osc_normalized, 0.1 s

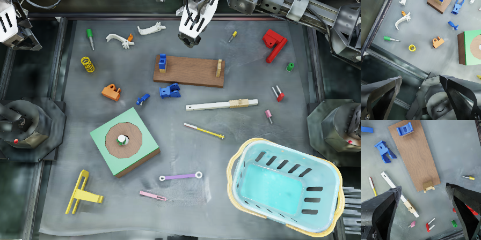R 210 -24 217, 8 15 -98, 91 -42 1, 62. L 156 362 283, 12 -23 -97, -88 -48 1, 62. Camera -248 -5 862, 32 2 -95, 2 -100 -2

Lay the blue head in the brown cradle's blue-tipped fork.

[-0.033, 0.036, -0.054, -0.017, -0.002, 0.089, -0.52, 0.000, 0.000, 0.000, 0.000, 0.000, 0.000, -1.00]
